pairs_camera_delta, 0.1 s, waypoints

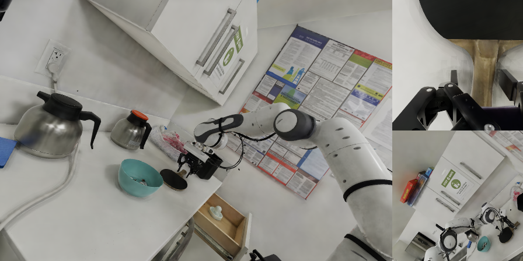R -73 238 1053, -51 85 13, -83 -53 19, 56. Camera 384, 53 -84 -12

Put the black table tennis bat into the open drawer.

position x=-8 y=+1 z=+5 rotation rx=-1.1 ry=+0.2 rz=+1.3 grip=-1
